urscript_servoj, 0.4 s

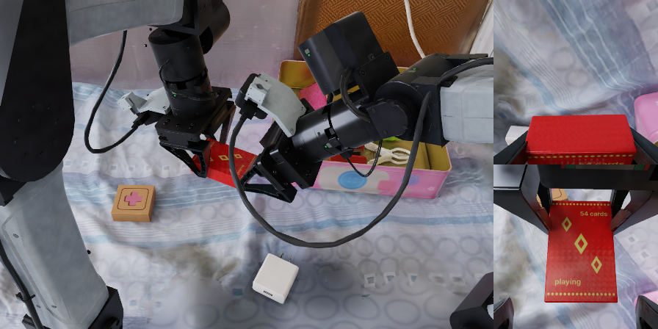R joints 40 70 45 -23 -19 -20, 222 26 140, 28 65 -71, 92 -40 0, 80. L joints -21 96 76 -72 10 -86, 260 96 112, -9 -15 -98, 91 -42 -2, 54. Camera -156 51 548, 67 -2 -74, -2 -100 0
servoj([0.6936, 1.2279, 0.7866, -0.4025, -0.3310, -0.3434]) # right
rq_move(47) # right
servoj([-0.3688, 1.6762, 1.3230, -1.2510, 0.1774, -1.5036]) # left
rq_move(116) # left

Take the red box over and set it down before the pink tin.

servoj([0.7261, 1.3140, 0.7767, -0.3110, -0.2851, -0.2996]) # right
rq_move(46) # right
rq_move(129) # left
